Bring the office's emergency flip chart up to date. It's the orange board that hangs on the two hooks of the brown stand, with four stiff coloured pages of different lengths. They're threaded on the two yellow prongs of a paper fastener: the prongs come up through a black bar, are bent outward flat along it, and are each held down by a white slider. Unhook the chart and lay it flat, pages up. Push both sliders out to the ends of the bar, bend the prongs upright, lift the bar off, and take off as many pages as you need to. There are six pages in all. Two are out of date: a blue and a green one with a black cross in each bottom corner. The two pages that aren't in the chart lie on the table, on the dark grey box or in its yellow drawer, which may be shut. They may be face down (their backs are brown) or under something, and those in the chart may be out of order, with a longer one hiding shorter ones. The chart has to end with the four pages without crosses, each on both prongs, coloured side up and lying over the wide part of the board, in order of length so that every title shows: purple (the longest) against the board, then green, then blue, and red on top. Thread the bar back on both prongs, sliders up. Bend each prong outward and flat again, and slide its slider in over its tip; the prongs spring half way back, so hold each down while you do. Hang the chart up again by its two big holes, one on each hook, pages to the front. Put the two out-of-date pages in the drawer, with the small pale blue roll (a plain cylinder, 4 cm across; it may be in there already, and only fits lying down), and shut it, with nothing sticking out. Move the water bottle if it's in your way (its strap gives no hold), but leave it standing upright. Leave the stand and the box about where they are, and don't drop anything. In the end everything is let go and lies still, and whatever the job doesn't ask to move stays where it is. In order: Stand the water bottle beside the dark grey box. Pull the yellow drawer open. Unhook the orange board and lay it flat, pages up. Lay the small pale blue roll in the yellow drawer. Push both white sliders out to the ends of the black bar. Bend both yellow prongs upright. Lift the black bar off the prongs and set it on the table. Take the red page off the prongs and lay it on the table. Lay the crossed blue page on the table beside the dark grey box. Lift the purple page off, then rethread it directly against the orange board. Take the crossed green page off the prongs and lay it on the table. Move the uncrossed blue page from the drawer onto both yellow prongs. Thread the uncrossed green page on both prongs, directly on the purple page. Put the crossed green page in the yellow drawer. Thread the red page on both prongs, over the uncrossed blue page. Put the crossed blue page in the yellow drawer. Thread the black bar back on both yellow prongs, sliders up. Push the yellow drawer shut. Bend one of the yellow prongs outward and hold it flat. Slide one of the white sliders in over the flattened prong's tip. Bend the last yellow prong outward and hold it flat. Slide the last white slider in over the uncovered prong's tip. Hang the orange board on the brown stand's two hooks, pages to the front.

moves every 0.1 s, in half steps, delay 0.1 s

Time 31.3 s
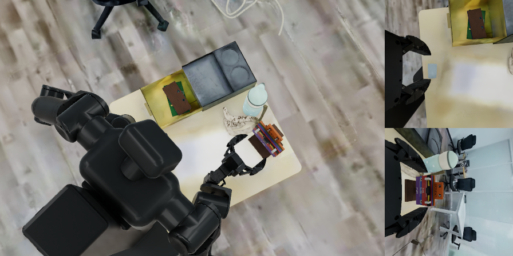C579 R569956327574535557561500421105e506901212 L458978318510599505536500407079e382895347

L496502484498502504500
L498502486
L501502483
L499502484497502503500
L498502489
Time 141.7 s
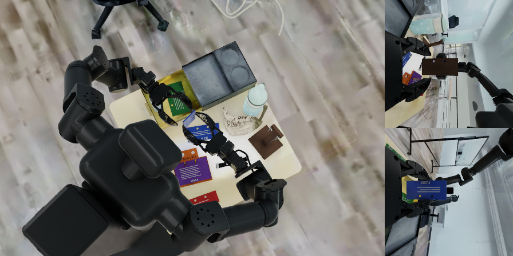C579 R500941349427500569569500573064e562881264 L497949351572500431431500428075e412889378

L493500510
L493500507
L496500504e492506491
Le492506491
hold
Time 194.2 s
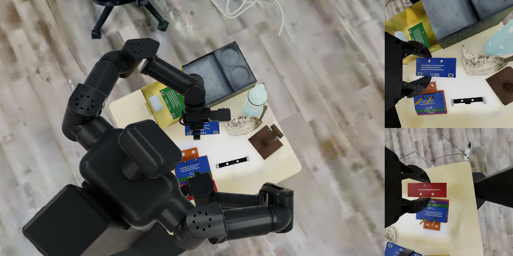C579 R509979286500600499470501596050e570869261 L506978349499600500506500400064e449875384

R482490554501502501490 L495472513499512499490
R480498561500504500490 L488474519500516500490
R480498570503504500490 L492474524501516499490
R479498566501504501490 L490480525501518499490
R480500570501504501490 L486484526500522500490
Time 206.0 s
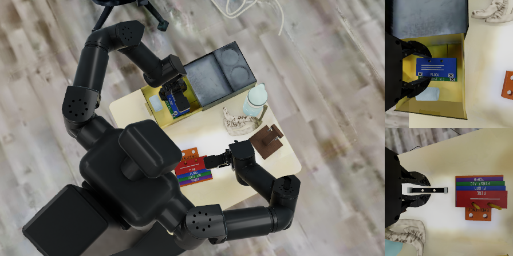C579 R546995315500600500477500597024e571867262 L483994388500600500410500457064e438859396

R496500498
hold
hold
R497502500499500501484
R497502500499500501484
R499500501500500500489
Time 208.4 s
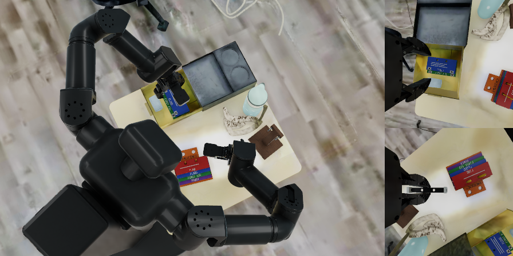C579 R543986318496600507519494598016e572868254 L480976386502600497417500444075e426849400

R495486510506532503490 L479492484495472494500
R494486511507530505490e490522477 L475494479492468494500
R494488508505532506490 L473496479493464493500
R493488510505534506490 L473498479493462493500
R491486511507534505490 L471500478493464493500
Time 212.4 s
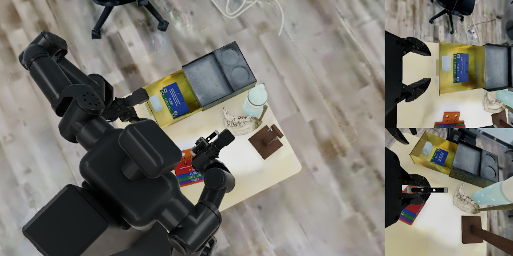C579 R515976331502592538564528429016e499908230 L451984366535592517544500410075e381860384

R464500473482532513490e463496498
R467500470481530512490e479496492
R469502469481524509490
R470500473483522508490
R473498476484520506490e490496495
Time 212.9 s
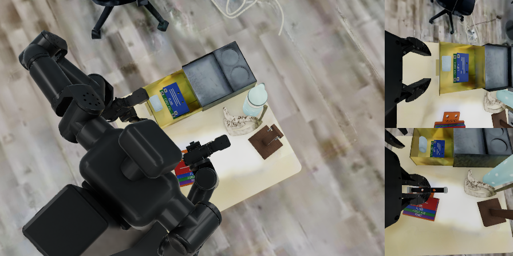C579 R507976324501598521541519411016e490907231 L451984366535592517544500410075e381860384

R480498475484516504490e509500492
R486502475484510501490
R489500485490506501490
R489498488493506501490e519502494
R492500486492506500490e509502495
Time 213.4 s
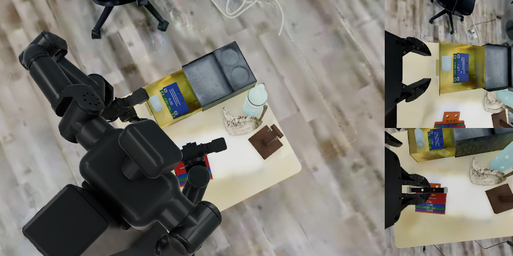C579 R503976318500600509529509405016e487906231 L451984366535592517544500410075e381860384

R498500491e493500504 Le500500500
hold
hold
hold
hold
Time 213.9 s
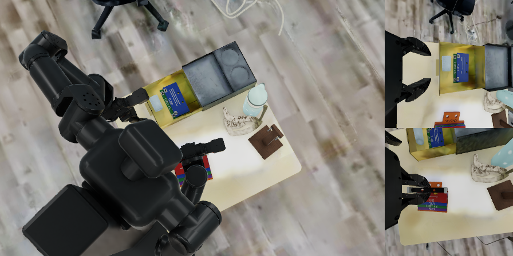C579 R502976317501600506527506404016e488906230 L451984366535592517544500410075e381860384

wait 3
R500498500512498508490
R500494503525498512490
R507498493515484508490e570500455
R503498492506468503490e597506479
R510498499501462499490
R506498500501462499490
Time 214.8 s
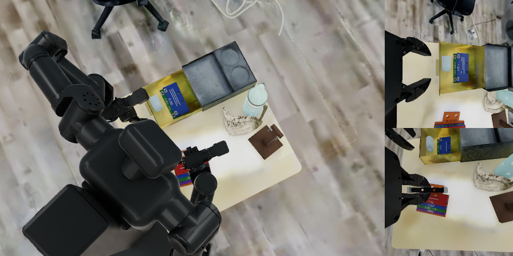C579 R501974317491598517540519411016e499906224 L451984366535592517544500410075e381860384

R507500502501480499490e555500504
R506502500e533498497
hold
hold
hold
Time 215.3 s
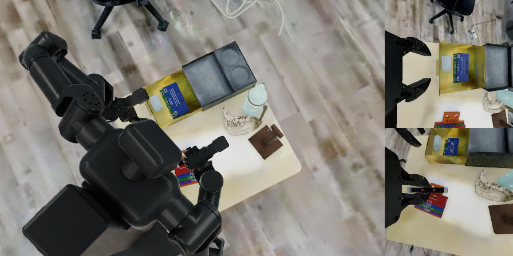C579 R502974317489598516551520416016e510907226 L451984366535592517544500410075e381860384

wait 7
R500494500494492511490
R499490499486486523490
R514488503485484522490e597496547
R511488506485484522490e625482545
R514492498484482521490
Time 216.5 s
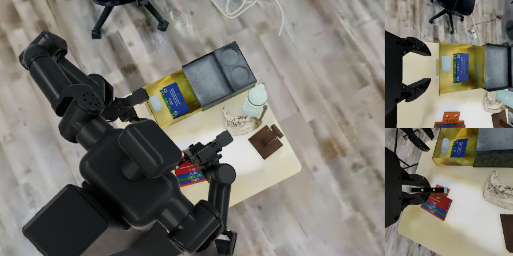C579 R500972317470595506555522420016e520906232 L451984366535592517544500410075e381860384

R511492498484484521490
R510494499485488514490e573474547
R510496499486492508490
R506498497487498504490
R503500497486502499490e534482523
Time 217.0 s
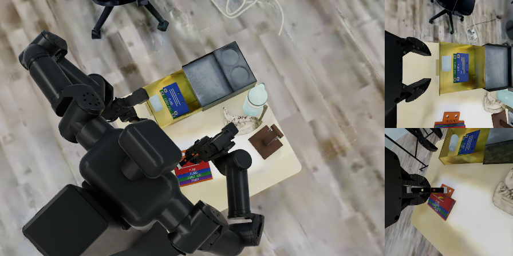C579 R501969316456589490559520422016e540901243 L451984366535592517544500410075e381860384

R500500494486506494490e532482514
R503502494488508487490
R499504493490514480490
R497506494490518474490
R495506491494518473490
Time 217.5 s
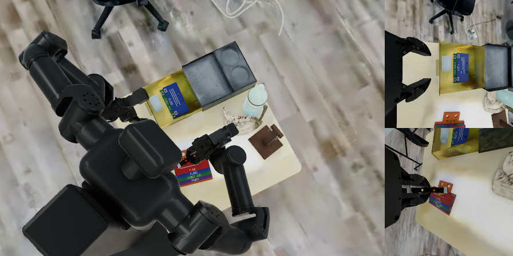C579 R502971315467593483550502413016e546898245 L451984366535592517544500410075e381860384

R496506493497518473490
R493508493500518476490e513492505
R495510494502516476490e505496506
R496512496508514479490
R493512495511512482490
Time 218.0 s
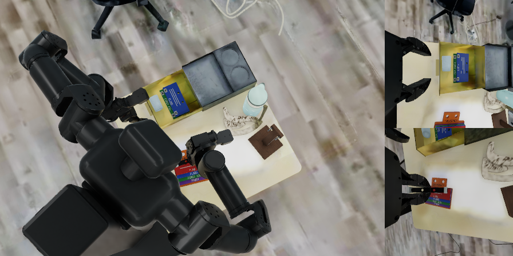C579 R502974315487599490533494406016e547897245 L451984366535592517544500410075e381860384

R489510494506508489490
R489510494507506490490e504496504
R494510500512508486490e505496506
R497512497512508484490
R493508495506504492490
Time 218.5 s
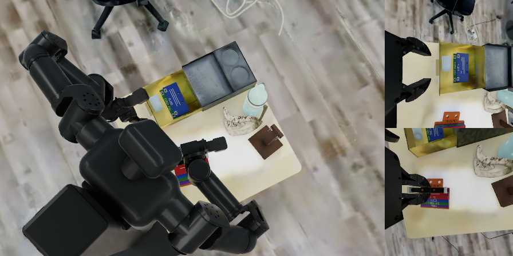C579 R503976315499600499525499403016e546897244 L451984366535592517544500410075e381860384

R486502497
R494498503
R496498504
R497498503
R497498503
R497498503
R497498503
R497498503
R497498503
R497498503
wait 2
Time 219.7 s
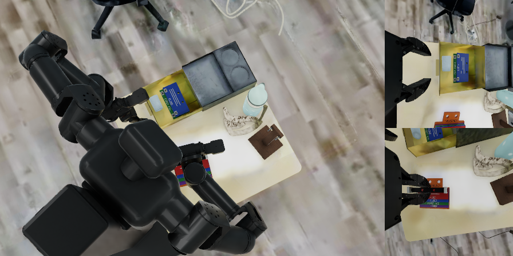C579 R502977314501600500524500403016e545898244 L451984366535592517544500410075e381860384

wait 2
R499506499
R499512499
R499516496
R499512496e511494512
R497514497e515492516
R503514500
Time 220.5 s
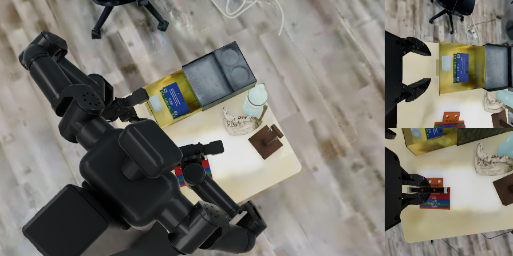C579 R501979314500600500524500403016e545898245 L451984366535592517544500410075e381860384

R503516500
R501516499
R501512499
R500512497e511492515
R499514499e513492518
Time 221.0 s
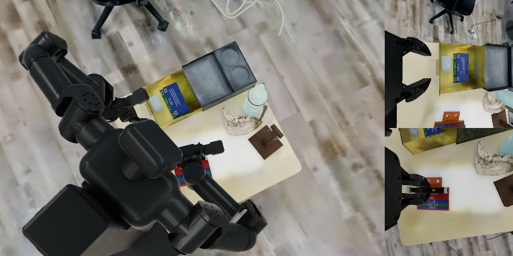C579 R501983314500600501524500403016e546898246 L451984366535592517544500410075e381860384

R503516500
R501516499
R503512497
R500512497
R500516497e508494514
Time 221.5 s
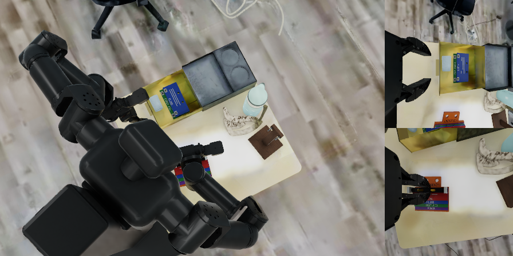C579 R501986314501600501524501403016e547897249 L451984366535592517544500410075e381860384

R500518497e509494516
R506516500
R503512500
R501506499
R500500500
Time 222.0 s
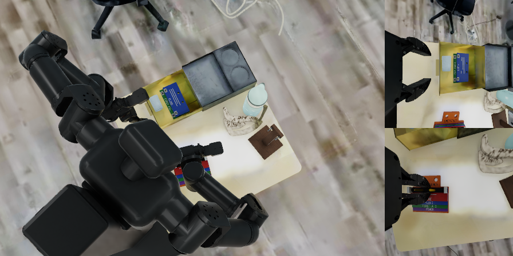C579 R501988314500600501524500403016e547897251 L451984366535592517544500410075e381860384

hold
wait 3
R501500499500500500517 L518514508
R501500499500500500517 L533526516
R501472499500500500514 L546518520
R501444499500500500506 L544508525
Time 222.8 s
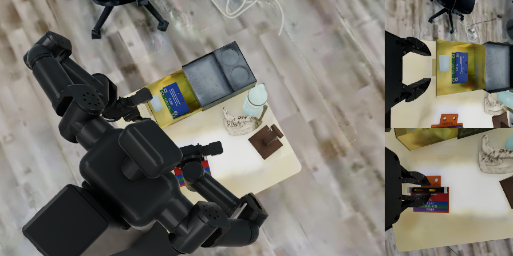C579 R501987314500600500524500403029e548896251 L454987368535592516544499410075e385863385

R503450503 L553500528
R504466504501496501500e525480515 L560498530
R508480500500486500500e530474521 L569496534
R511486503501478499500 L572496537
R511494500500472497500 L575496537
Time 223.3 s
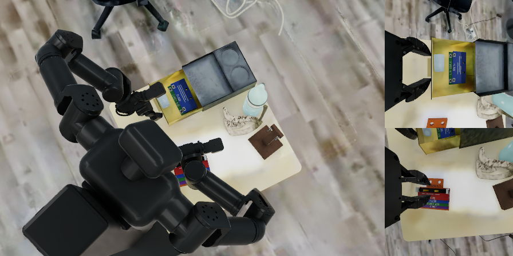C579 R501978315500600500531501405032e553892253 L467988374534593516544499410075e392867387

R511496500501464499500 L575496537e535522503
R514498501500464500500e533466521 L575494537e534522501
R517500501499470499500e530466524 L572496537
R517500504500472497500 L571496536
R510502502501472499500 L571496536
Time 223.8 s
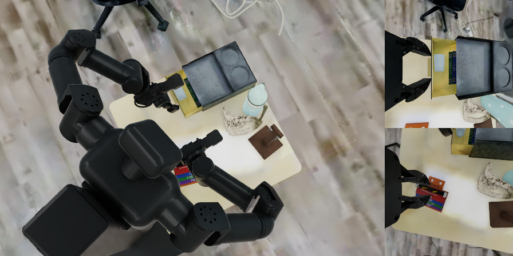C579 R503977315500600500557500418032e560885257 L484988382534593516544499410075e402871389

R507502502500484500500 L547494525
R507502499499488499500 L540494520
R506500500500486500500 L537500520
R504500502500486500500e512478519 L543496520
R506502500500490500500e512480519 L532496517
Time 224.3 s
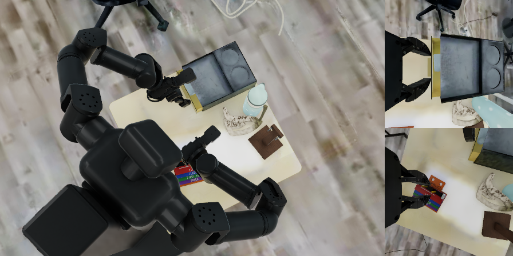C579 R504977315500600500570500429032e562881260 L496988388535592517544500410075e411874390

R507500502500484500506 L517496509
R507500499500478500506 L508496503e499506496
R508500503501476499500 L504498502e496506496
R510502502500474500500
R508502503500472500500
